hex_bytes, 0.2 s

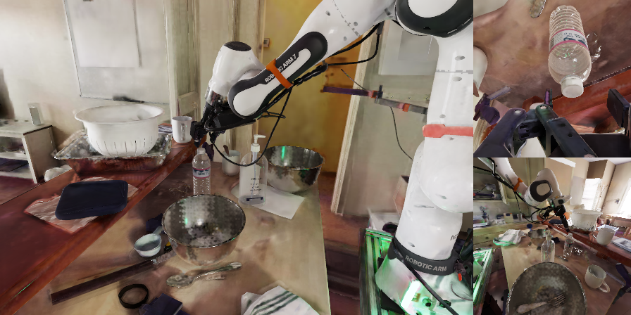R -98 298 859, -30 89 34, -75 1 -66, 61. Camera 528, 1 38 93, 100 -3 0

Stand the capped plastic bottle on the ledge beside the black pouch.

8057FF8B8800800800524
